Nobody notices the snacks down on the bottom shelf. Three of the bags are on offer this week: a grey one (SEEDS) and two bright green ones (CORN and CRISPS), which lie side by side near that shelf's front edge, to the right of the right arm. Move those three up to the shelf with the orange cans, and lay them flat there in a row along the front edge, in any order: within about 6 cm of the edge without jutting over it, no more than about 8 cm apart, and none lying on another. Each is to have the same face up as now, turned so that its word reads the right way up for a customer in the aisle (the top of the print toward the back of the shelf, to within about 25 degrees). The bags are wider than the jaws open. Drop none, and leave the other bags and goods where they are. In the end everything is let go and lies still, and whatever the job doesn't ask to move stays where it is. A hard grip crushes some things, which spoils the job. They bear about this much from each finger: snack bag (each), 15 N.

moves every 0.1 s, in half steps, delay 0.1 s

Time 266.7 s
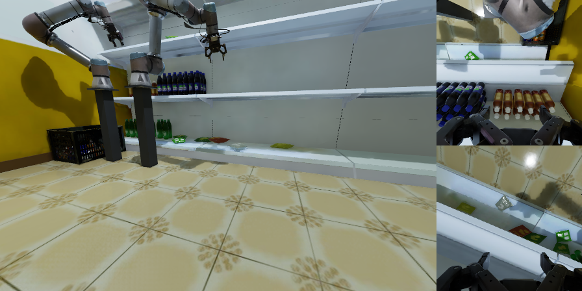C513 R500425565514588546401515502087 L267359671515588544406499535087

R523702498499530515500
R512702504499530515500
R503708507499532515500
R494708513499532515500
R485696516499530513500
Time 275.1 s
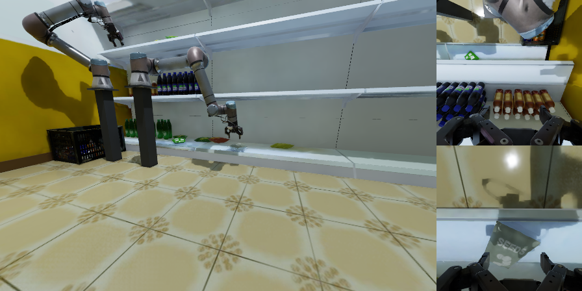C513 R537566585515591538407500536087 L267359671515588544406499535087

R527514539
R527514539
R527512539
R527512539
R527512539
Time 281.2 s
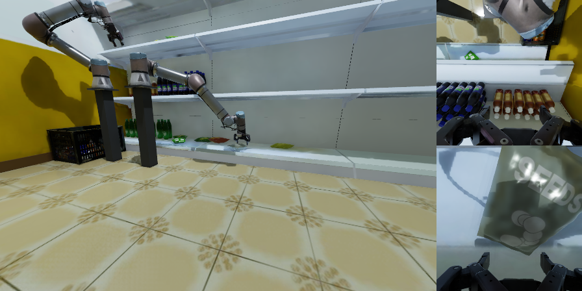C513 R557586615514591538407499537087 L267359671515588544406499535087

R500508500
R500508500
R500508500
R500506500
R500508500
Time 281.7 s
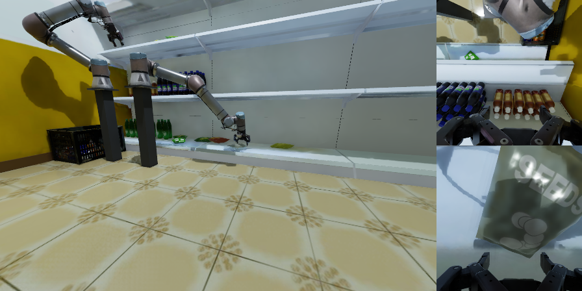C513 R557587615514591538407499537087 L267359671515588544406499535087

R500508500
R500508500
R500508500
R500508500
R500506500
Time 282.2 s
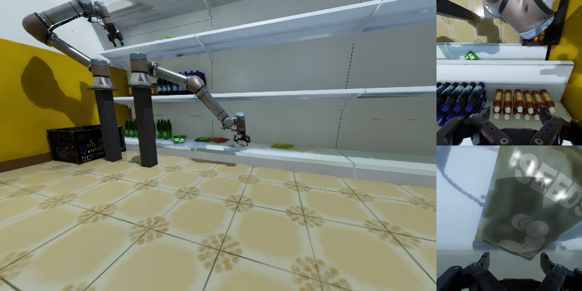C513 R557588615514591538407499537087 L267359671515588544406499535087

hold
hold
hold
hold
hold
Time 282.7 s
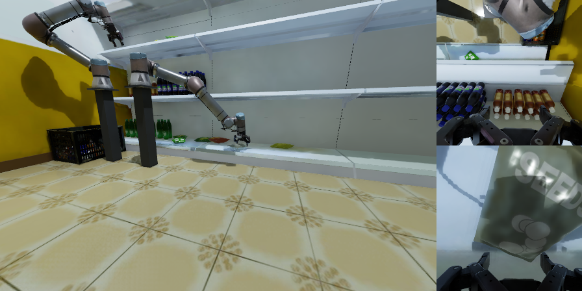C513 R557589615514591538407499537087 L267359671515588544406499535087

R496500489
R490500478
R485500467
R491494469
R499494464501512497500
R505494462501524497500
R509494467501526497500
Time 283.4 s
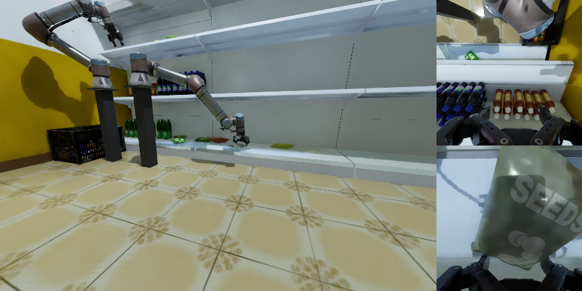C513 R555590611515591538408499538087 L267359671515588544406499535087

R515494465499534498500
R516494464499540498500
R519494461499546498500
R519494459499550498500
R517494455500554500500
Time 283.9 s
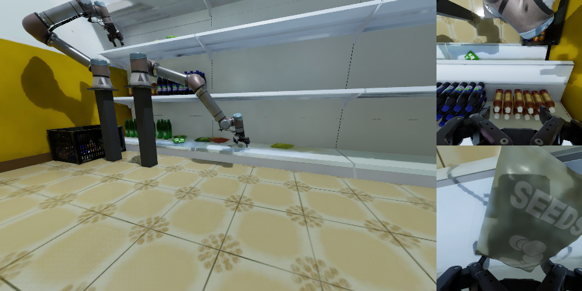C513 R557590606522591534416500554087 L267359671515588544406499535087

R517494455500554500500
R515494454500554500500
R514494452500554500500
R512494453499554498500
R510494452499556498500
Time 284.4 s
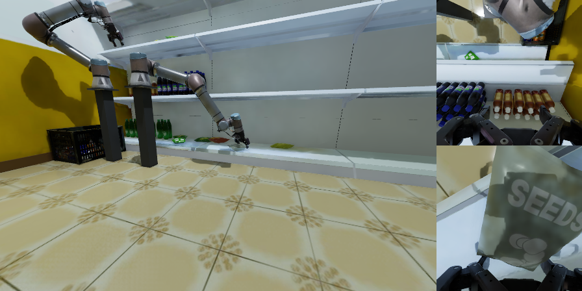C513 R559590599531592526437500577087 L267359671515588544406499535087

R505494451499556498500
R504494454499554498500
R503494463500542500500
R502494465502538499500
R501496468502536499500
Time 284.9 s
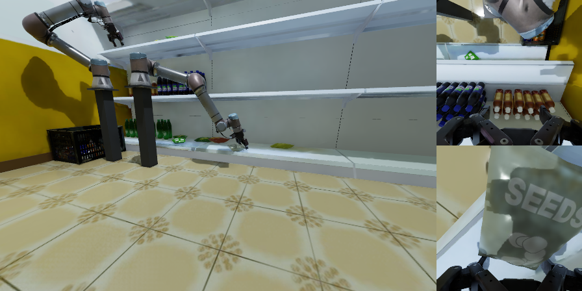C513 R559590593536592517457500590087 L267359671515588544406499535087

R499496468499534498500
R499496468499534498500
R498494471499532498500
R498494473499530498500
R498494477500528500500
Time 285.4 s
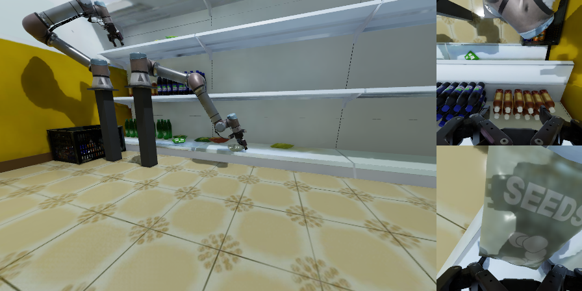C513 R558590588539591511474500597087 L267359671515588544406499535087

R499494479500526500500
R497494482500522500500
R498494484500520500500
R498494484499518498500
R499494485499518498500
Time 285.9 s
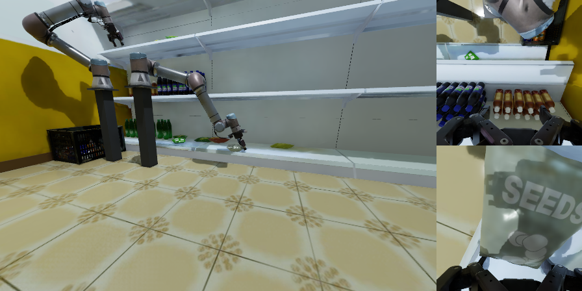C513 R558590585540592505487500599087 L267359671515588544406499535087

R500494487499516498500
R500494489499514498500
R499494492500512500500
R499494492500510500500
R499494492500510500500
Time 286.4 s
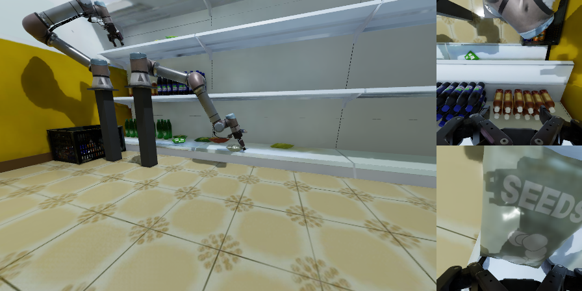C513 R557590584540591502495500600087 L267359671515588544406499535087

R499496492500510500500
R499496492499510498500
R499496492501510497500
R499494492501510497500
R499496492500510500500
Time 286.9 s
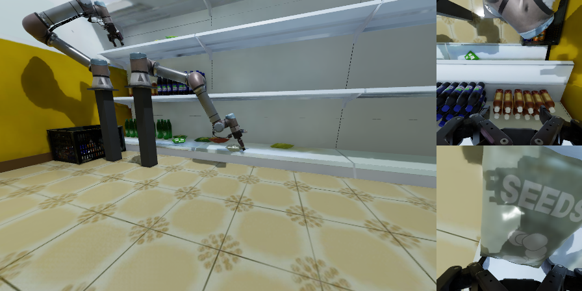C513 R556590583540591500500500600087 L267359671515588544406499535087

R499496492500510500500
R501494491500510500500
R501494491500510500500
R500494496500508500500
R500494496
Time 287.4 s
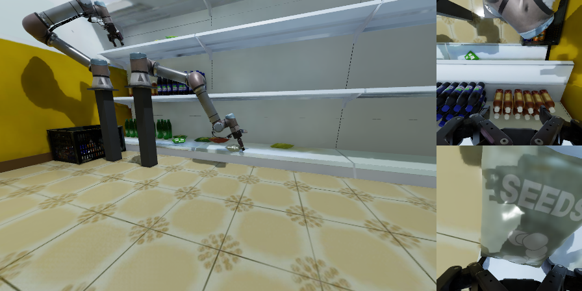C513 R556590581540592498505500600087 L267359671515588544406499535087

R501496497
R502496499
R504496499
R504496499
R504496499
R504496499
R502496499
R502496499
R502496499
R502496499
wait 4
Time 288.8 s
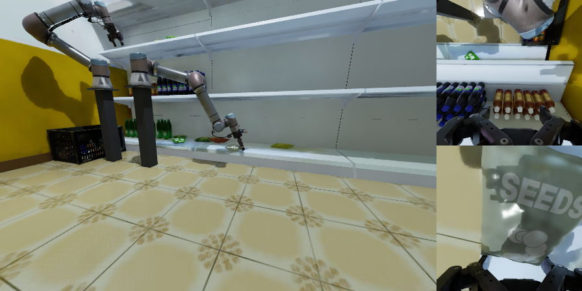C513 R556589581540591497507500600087 L267359671515588544406499535087

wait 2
R503490501
R504478500
R508466499
R509458501
R511454500500498500500
R511454500
R511458500
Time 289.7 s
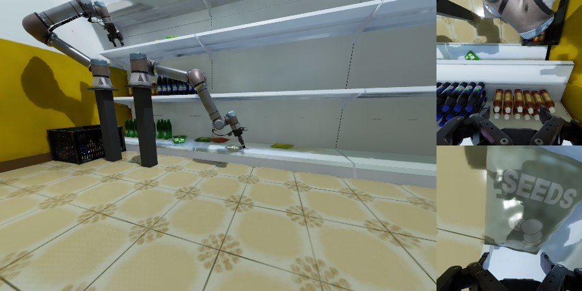C513 R557584581540591497507500600087 L267359671515588544406499535087

R505458502500492504500
R500458506498486507500
R495456508498482511500
R495466508499484509500
R493474509497476516500
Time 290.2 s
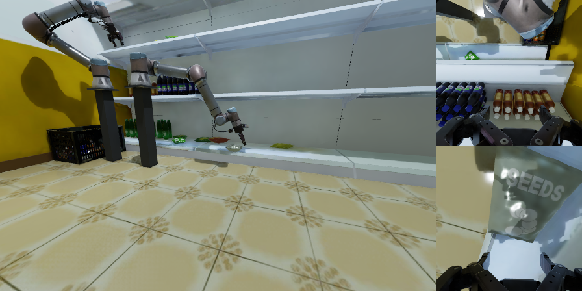C513 R558577581539592498502501600087 L267359671515588544406499535087

R491484510497466520500
R488490513496458525500
R487496516495452527500
R487496518496450529500
R488498519496448529500
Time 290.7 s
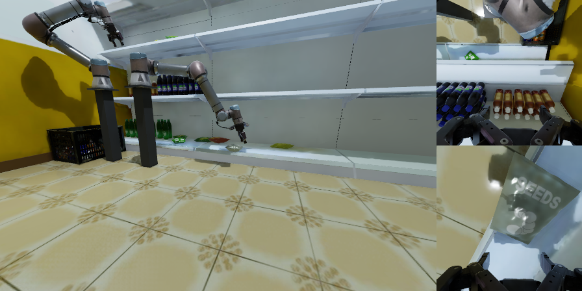C513 R556575583528596503484502599087 L267359671515588544406499535087

R491502521496458523500
R493504522497470516500
R493506522500480511500
R495508521500488506500
R493510520500492504500
